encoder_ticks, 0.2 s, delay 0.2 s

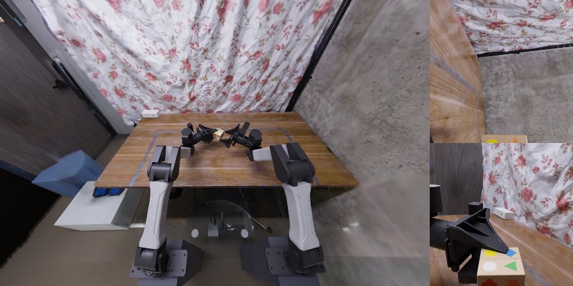R joints 10 137 82 62 -49 0, 563 -22 123, 51 86 10, 85 -52 11, 74. L joints -7 148 99 53 45 -86, 590 28 126, 61 -79 6, -13 -3 99, 46. Camera 11 36 644, 69 0 -72, -2 -100 -1
2156,3602,2987,2759,1487,2047,74,1971,3729,3174,2657,2565,1066,46

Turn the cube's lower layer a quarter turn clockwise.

2109,3571,2911,2806,1430,2060,74,1973,3732,3177,2653,2566,1064,30
